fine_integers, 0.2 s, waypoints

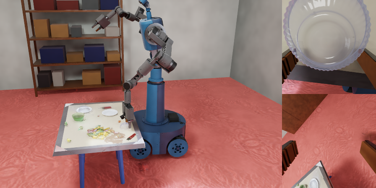R 546 -412 611, 78 -2 -63, -43 -74 -51, 68. L 283 531 35, 0 0 -100, 25 -97 0, 65. Base. Camera 356 2170 865, -9 -93 -34, -99 10 0
54617,-41210,61090,-24196,9387,-11690,6800,28271,53070,3494,31158,3933,-66,6513,0,0,0

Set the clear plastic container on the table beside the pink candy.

54617,-41220,61094,-24196,9410,-11680,6800,28262,53034,2425,31158,3933,-66,5968,0,0,-2
